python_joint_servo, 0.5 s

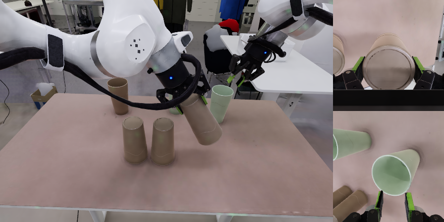R joints 7 2 -1 -110 25 114 -1, 575 -268 211, 3 39 -92, -1 -92 -39, 38. L joints -40 -9 -8 -126 -26 144 -31, 369 -79 232, 12 -51 -85, -1 -86 52, 70. Camera -79 4 555, 79 -1 -61, 1 -100 3
right.servo_j([0.126, 0.037, -0.018, -1.916, 0.432, 1.995, -0.021])
right.gripper.move(0.038)
left.servo_j([-0.696, -0.154, -0.147, -2.206, -0.452, 2.514, -0.543])
left.gripper.move(0.070)

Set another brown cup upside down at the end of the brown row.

right.servo_j([0.199, 0.130, 0.011, -1.803, 0.071, 1.952, 0.226])
left.servo_j([-0.675, -0.025, -0.234, -2.083, -0.059, 2.373, -0.857])
left.gripper.move(0.030)
